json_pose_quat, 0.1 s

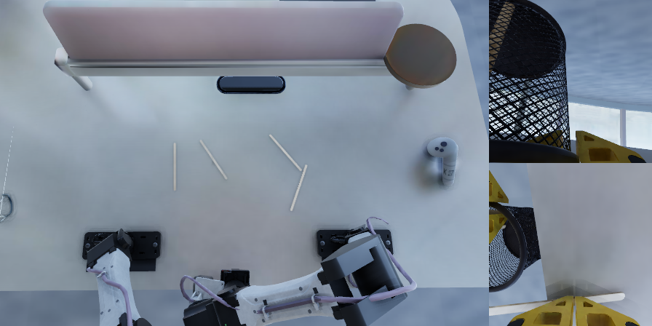R -98 12 14, 12 2 -99, 99 -4 12, 0. L -161 64 -73, 67 -22 -71, 20 97 -11, 7. Camera 2 -2 846, 26 -2 -97, -1 -100 1
{"right": {"position": [-0.098, 0.012, 0.014], "rotation": [0.035, 0.720, 0.691, 0.050], "gripper": 0.000}, "left": {"position": [-0.161, 0.064, -0.073], "rotation": [0.372, 0.074, 0.921, -0.091], "gripper": 0.007}}

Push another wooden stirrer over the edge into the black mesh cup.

{"right": {"position": [-0.104, 0.019, 0.023], "rotation": [0.011, 0.717, 0.696, 0.044]}, "left": {"rotation": [0.373, 0.074, 0.921, -0.090], "gripper": 0.000}}
